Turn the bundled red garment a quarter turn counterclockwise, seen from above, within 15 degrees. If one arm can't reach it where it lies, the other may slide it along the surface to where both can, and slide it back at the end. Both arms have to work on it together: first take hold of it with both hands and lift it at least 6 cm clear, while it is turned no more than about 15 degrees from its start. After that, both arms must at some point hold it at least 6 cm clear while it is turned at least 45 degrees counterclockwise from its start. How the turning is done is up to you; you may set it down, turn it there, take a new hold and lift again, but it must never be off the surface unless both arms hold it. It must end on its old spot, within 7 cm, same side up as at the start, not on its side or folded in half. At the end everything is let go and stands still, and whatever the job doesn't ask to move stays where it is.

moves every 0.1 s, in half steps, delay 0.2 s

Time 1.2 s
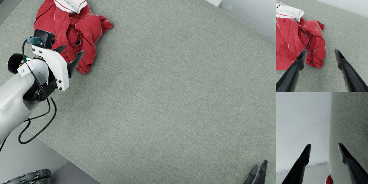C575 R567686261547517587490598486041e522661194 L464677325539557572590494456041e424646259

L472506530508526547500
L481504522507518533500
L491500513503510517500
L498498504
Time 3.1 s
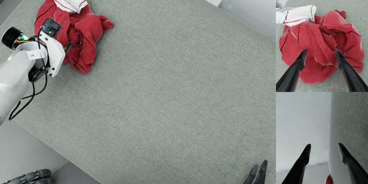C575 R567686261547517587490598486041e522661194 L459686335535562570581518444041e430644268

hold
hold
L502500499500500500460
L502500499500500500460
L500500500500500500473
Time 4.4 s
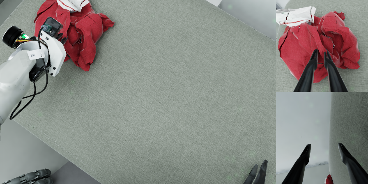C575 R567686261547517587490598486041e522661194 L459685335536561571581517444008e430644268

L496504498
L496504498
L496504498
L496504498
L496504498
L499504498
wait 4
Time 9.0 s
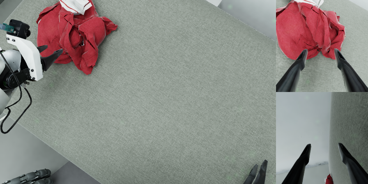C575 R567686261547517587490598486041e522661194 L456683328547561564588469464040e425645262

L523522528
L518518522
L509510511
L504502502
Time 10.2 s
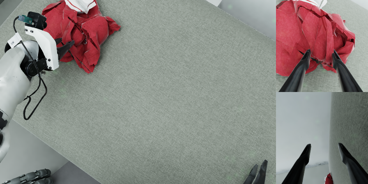C575 R567686261547517587490598486041e522661194 L460688334547561564588469464028e434645268

L500500500500500500473
hold
hold
hold
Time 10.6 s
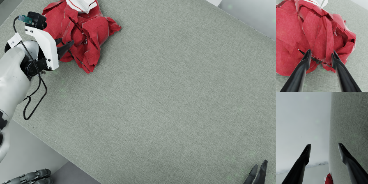C575 R567686261547517587490598486041e522661194 L460688334547561564588469464027e434646267

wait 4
L510486486
L520472471
L537482443497500499490
L555496423497500499476
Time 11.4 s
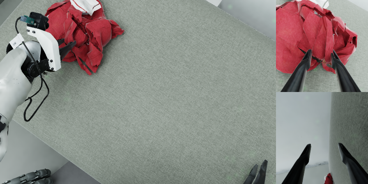C575 R567686261547517587490598486041e522661194 L464684329547561564588469464025e431648263

L561504414497502499477
L561502414497502502478
L561502414497502502482
L563504413497502499490
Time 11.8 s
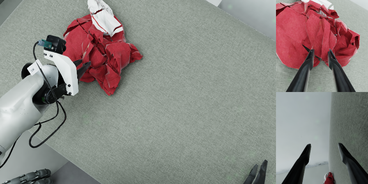C575 R567686261547517587490598486041e522661194 L477684312547562563588470464006e429652254

L563504416
L564504414497500499500
L564504414
L500500500500500500500
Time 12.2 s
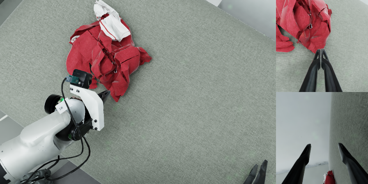C575 R567686261547517587490598486041e522661194 L489684297547563563588469465000e431655249

L500500500
L509498487
L513500483
hold
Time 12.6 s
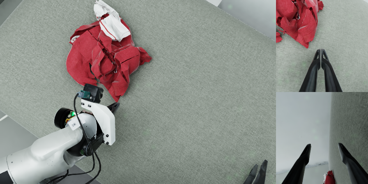C575 R567686261547517587490598486041e522661194 L492684292547562563588469464000e433656247

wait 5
L495496503509514518540
L492490505519528538540
L489480512529540553530
L486478511532550562511e485474547
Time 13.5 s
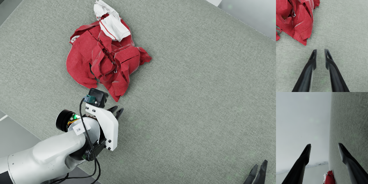C575 R567686261547517587490598486041e522661194 L491683293543566562586491450034e432654251

L485478514533552564500e490478537
L484480512531550563500
L485482514531554563500
L486484516529556565500
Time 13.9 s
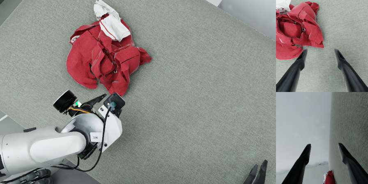C575 R567686261547517587490598486041e522661194 L488679295534570562553540425040e429648261

L486486516526556567500
L487486517524554565500
L487490520522556564500
L485492521519558564500
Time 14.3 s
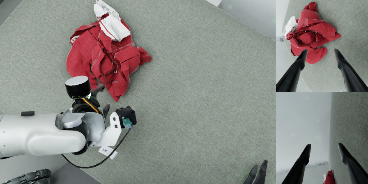C575 R567686261547517587490598486041e522661194 L485677297525574563492566425040e429641269

L484494524516558563500
L486494523515558564500
L486496523513560562500
L487498525511560562500
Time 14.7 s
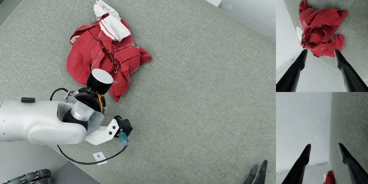C575 R567686261547517587490598486041e522661194 L482677300517577562439557446040e431635275

L485500526509560563500
L485496528509562563500
L485494528509550556500e560404538
L487492527510542546500e555426524
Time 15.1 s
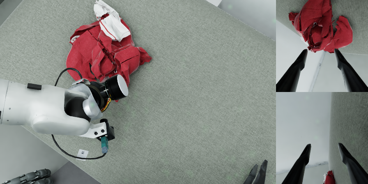C575 R567686261547517587490598486041e522661194 L480678303511580559405525483040e436625281

L491490520506522525500
L501494509503504505500
L501498502
hold
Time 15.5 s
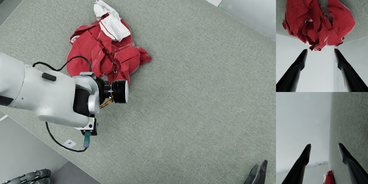C575 R567686261547517587490598486041e522661194 L478677307505579561400506501040e442615285

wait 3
L493514511500512486500
L488528522501524468500
L480538524500526467500
L481538526500526467500
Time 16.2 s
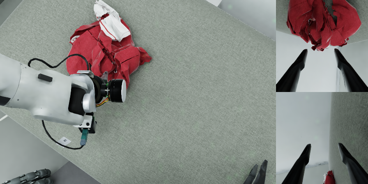C575 R567686261547517587490598486041e522661194 L478680309521577560402519511040e440616284

L494540528500516481500
L505540527501506494500
L517530520
L511524514
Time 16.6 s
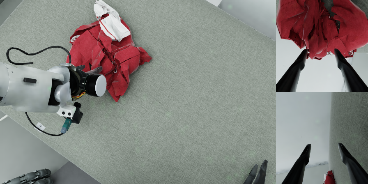C575 R567686261547517587490598486041e522661194 L477688316541571557409534523040e438621283

L506514506e502518496
L499508498e495510496
hold
hold
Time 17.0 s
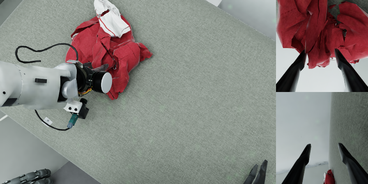C575 R567686261547517587490598486041e522661194 L478691317541571557409534523041e441624283

hold
L500500500498500501460
L500500500498500501460
L500500500500500500471
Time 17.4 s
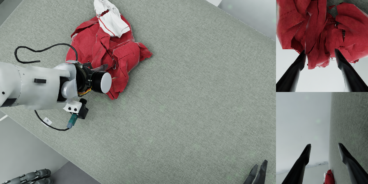C575 R567686261547517587490598486041e522661194 L478691317541572556409534523030e441624283

L500500500500500500473
L500500500500500500475
L500500500500500500475
L500500500500500500476
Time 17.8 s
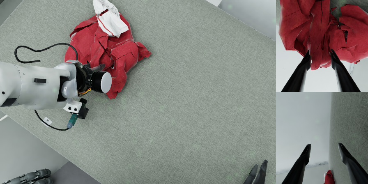C575 R567686261547517587490598486041e522661194 L478691317541572556409534523025e440624283

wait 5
L502488496492500495490
L505476492483498492490
L514474484485496491490
L519480474487496491490
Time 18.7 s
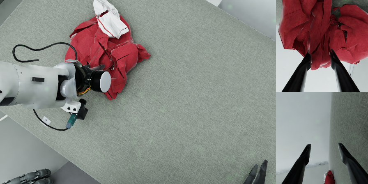C575 R567686261547517587490598486041e522661194 L479689316543574551410538520025e439622283

L525488461492494495490
L531494455497492499490
L536498451498494501490
L533502451500494500490
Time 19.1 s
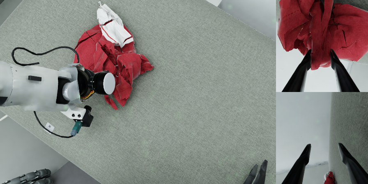C575 R567686261547517587490598486041e522661194 L483686308542576550410542513025e439621283

L525502461
L519502469498498501490
L511500484
L506500494
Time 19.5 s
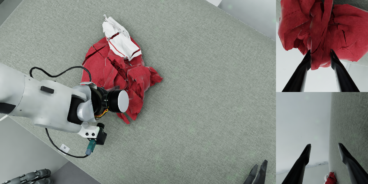C575 R567686261547517587490598486041e522661194 L488686300540576551409541509024e441622283

hold
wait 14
L508502486500498500490
L515502474500496500490
L523502462498494501490
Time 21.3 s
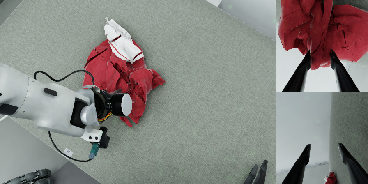C575 R567686261547517587490598486041e522661194 L489686299539576552409541509024e443623283

L528502454498494501490
L530502450497494499490
L529502453500494500490
L529502453500492500490
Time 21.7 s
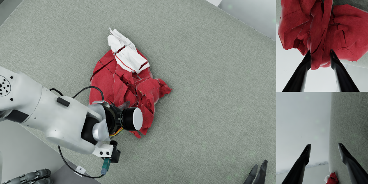C575 R567686261547517587490598486041e522661194 L495686290536577553409540504024e447627282

L528502451498490501490
L528502451498490501490
L528504451498492501490
L521518466513494509490e552522477
